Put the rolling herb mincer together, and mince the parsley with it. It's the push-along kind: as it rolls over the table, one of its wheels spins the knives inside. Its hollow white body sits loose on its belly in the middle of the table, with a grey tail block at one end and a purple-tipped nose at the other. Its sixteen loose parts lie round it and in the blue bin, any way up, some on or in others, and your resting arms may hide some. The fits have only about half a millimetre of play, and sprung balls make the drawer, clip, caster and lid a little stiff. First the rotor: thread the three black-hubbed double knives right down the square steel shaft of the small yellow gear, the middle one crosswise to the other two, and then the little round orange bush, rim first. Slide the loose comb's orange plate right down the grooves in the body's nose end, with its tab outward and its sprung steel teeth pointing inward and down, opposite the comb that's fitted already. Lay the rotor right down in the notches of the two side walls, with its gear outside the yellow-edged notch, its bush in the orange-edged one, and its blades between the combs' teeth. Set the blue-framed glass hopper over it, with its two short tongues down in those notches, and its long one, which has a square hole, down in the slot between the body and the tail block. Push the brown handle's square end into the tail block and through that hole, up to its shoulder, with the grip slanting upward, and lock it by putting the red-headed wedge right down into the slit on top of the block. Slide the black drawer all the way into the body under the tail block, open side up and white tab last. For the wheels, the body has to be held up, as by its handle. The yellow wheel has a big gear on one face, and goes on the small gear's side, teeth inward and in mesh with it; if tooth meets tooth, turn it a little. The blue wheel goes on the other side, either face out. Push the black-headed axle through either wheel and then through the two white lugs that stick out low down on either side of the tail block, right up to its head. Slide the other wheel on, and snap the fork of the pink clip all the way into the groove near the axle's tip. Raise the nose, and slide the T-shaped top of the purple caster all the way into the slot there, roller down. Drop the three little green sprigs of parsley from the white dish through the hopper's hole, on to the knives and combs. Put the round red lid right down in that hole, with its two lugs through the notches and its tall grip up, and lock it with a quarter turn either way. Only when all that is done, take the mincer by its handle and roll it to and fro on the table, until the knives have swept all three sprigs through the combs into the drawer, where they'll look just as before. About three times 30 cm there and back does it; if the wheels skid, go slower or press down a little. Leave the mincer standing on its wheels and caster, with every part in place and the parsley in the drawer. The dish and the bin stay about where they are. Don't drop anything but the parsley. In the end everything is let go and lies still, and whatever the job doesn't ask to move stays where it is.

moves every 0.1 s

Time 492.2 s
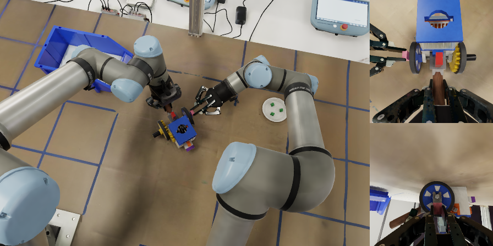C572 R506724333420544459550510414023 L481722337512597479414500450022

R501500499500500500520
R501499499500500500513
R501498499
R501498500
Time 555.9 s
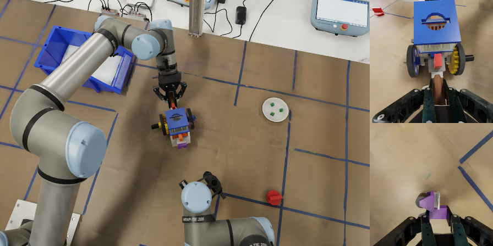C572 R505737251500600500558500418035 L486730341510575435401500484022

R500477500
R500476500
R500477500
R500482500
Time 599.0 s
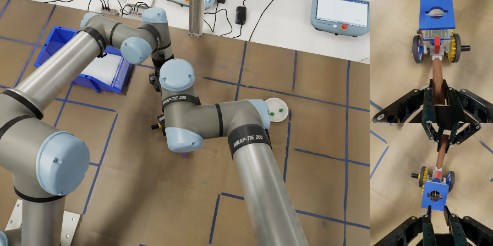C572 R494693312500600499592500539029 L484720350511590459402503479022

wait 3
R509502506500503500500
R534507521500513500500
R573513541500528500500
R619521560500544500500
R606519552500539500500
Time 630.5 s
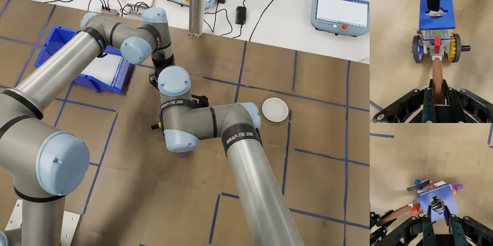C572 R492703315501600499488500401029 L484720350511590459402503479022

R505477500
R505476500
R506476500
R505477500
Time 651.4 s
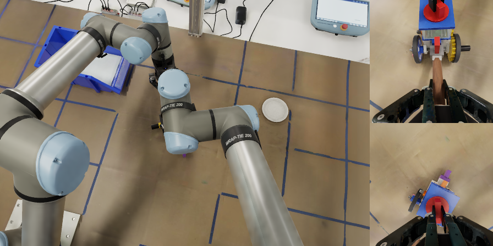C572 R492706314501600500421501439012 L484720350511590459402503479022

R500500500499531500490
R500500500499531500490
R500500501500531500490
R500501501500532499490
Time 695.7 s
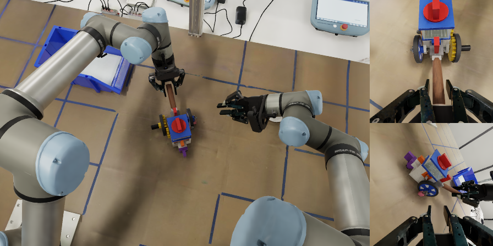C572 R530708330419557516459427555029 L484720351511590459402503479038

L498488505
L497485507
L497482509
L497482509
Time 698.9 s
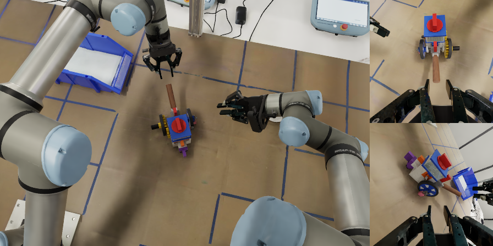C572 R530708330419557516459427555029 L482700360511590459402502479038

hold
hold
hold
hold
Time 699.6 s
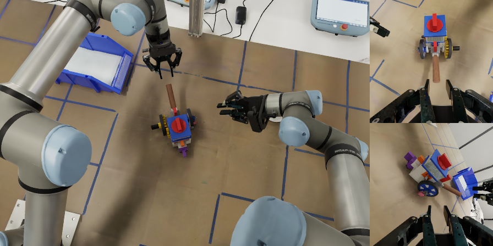C572 R530708330419557516459427555029 L482700360511590459402502479038

done
